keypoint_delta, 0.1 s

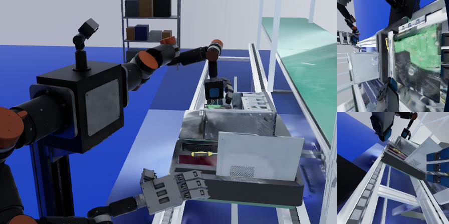R 4 712 1184, 0 62 79, -97 -20 16, 122, tips -101 -39 148, -152 -185 137, -123 -202 134, -93 -219 133. L 299 670 1910, 4 35 -93, -41 86 31, 54, tips -101 60 138, -108 129 141, -80 143 138, -50 154 133. Base. Head 26 43. Camera 935, 0 34 94, 100 0 0

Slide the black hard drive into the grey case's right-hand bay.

R500500500505501500496499501t500500500i501501500m500500500r501501500 L499500500501496498497504501t500500500m500499500r500500500 B500500500 E500499
